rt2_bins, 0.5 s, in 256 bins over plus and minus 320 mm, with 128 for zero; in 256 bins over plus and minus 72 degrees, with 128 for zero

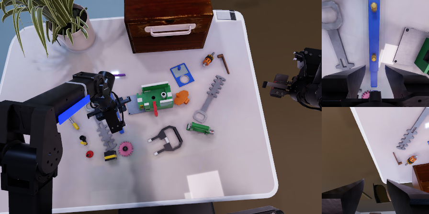R 358 -423 279, 46 -23 -86, 39 92 -4, 41. L 433 135 53, -5 -1 -100, 23 -97 0, 41. Camera 206 -40 759, 30 -3 -95, -16 -99 -2

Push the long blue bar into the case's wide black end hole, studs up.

0 128 128 128 128 128 128 141 128 128 128 128 128 128 142
